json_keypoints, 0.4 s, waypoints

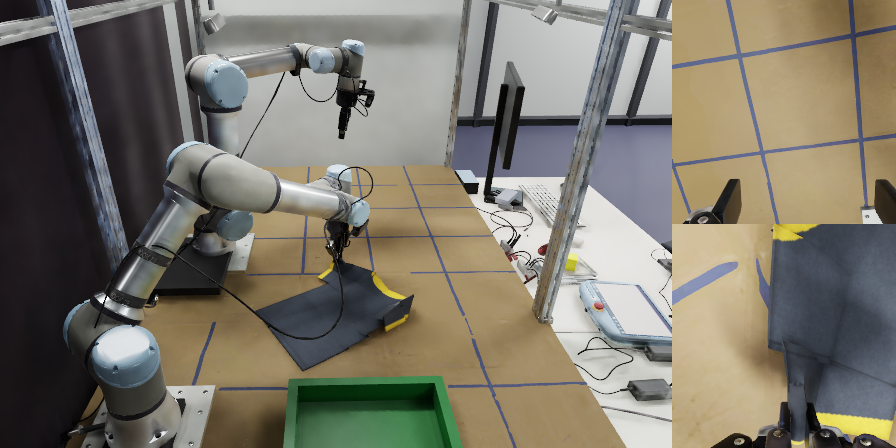R 431 258 45, 0 0 -100, -47 -88 0, 12. L 458 601 360, -10 5 -99, -15 -99 -4, 87. Camera 393 -1074 903, 2 88 -48, 100 -2 0
{"right": {"points": [431.7, 258.2, 165.4, 438.8, 271.9, 45.4, 424.0, 243.8, 45.5]}, "left": {"points": [469.7, 594.1, 479.3, 450.1, 547.6, 358.0, 465.9, 653.7, 362.2]}}

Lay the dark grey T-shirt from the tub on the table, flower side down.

{"right": {"points": [431.9, 258.7, 163.5, 437.9, 268.9, 43.4, 426.3, 247.2, 43.5]}, "left": {"points": [469.7, 594.0, 479.2, 450.1, 547.6, 357.8, 465.8, 653.8, 362.2]}}
